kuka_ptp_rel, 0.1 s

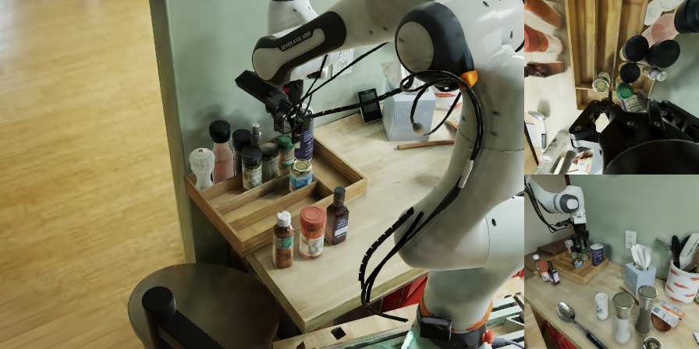R joints -11 4 28 -125 -3 129 84, 521 155 144, -1 -1 -100, 92 40 -1, 61. Camera -539 495 984, 73 -19 -66, -26 -97 -1

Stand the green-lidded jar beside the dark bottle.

PTP_REL {A1 -0.01, A2 0.46, A3 0.01, A4 -0.21, A5 -0.33, A6 0.62, A7 0.23}
GRIP(60.2)
